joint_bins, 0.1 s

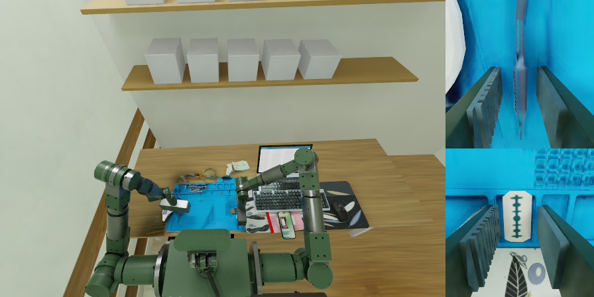R joints 28 90 -35 -110 110 51 4, 282 -144 18, 0 1 -100, 100 0 0, 29. L joints -64 106 79 -135 -33 -18 -158, 311 211 18, 1 0 -100, -15 -99 0, 27. Camera -78 -70 1114, 62 1 -78, -1 -100 -3

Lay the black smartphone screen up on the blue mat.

128 128 128 128 128 128 128 103 127 128 128 128 128 127 128 78
